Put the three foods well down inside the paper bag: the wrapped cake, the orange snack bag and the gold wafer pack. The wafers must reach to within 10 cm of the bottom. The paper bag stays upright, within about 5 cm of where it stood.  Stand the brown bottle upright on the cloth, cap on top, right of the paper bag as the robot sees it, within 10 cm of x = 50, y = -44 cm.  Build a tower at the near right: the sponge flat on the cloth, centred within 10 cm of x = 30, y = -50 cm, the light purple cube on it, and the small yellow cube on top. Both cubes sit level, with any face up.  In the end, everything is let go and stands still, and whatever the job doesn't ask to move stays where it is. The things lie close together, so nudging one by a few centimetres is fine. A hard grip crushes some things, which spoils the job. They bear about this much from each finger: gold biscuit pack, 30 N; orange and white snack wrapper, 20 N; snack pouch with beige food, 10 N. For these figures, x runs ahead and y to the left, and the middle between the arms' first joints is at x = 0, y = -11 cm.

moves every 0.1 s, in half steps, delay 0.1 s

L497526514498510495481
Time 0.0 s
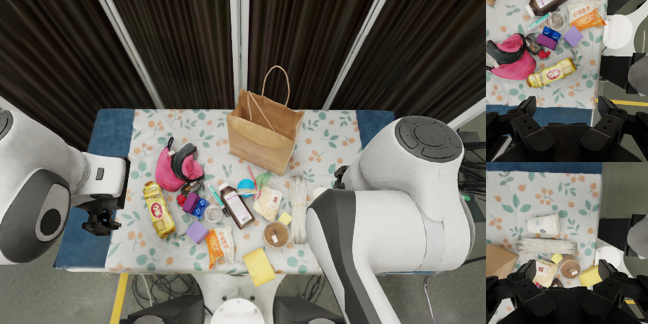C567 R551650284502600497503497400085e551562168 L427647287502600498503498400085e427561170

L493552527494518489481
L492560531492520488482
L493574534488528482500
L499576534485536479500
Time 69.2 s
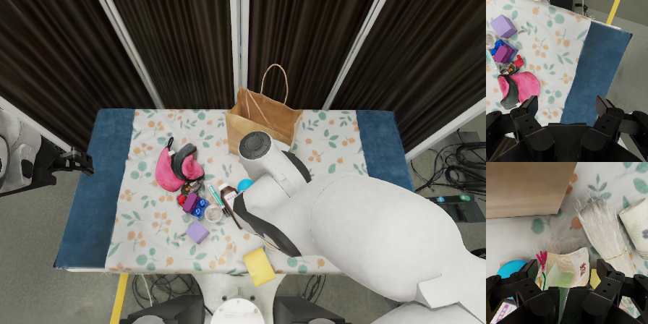C567 R520703313517598502585486448081e542561234 L396646304500600500403500475080e424555191

R494528489497502512500
R486532492497502507500
R484534496495502507500
R486536498496502505500
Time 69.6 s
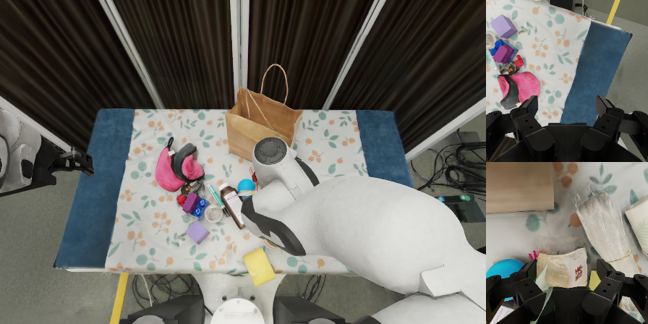C567 R522707311512599502586491449081e543561236 L396646304500600500403500475080e424555191

R489530500496504505500
R491528501497504503500
R492526503
R494526504
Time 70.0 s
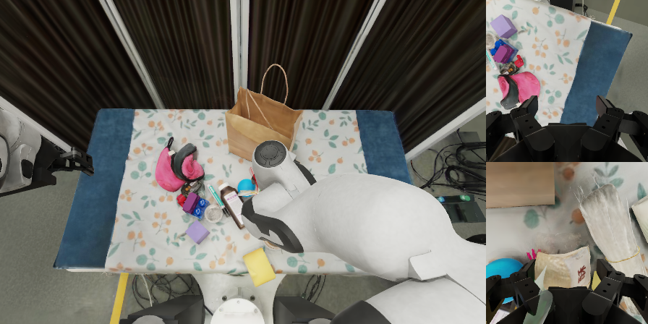C567 R521710310511599501586491450081e543562238 L396646304500600500403500475080e424555191

R495528507
R497530507
R499524508
R499518508
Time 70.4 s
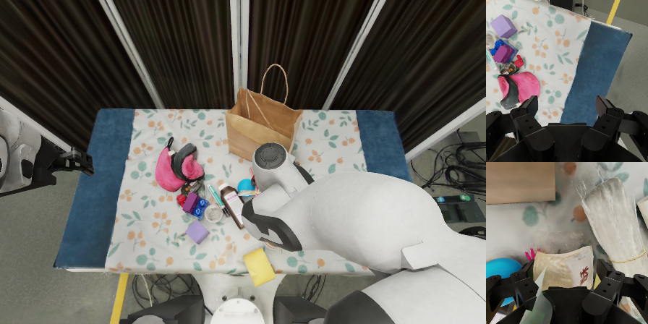C567 R520713310510599501586492450081e543563240 L396646304500600500403500475080e424555191

R500512511
R500510511
R500508511
R500508511
R500508511
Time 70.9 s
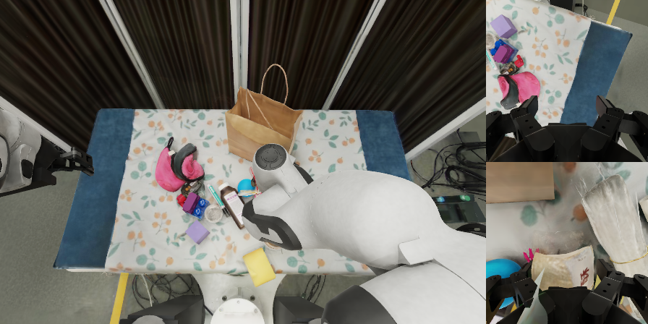C567 R521714310510599501586492449081e543564241 L396646304500600500403500475080e424555191

R498508510
R496508505
R497508503
R496508498
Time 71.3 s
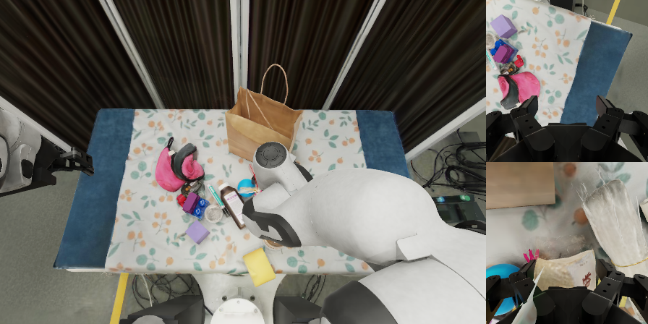C567 R521714311510599501585492448081e542564242 L396646304500600500403500475080e424555191

R499506497
R502504496
R502500496
R502498496
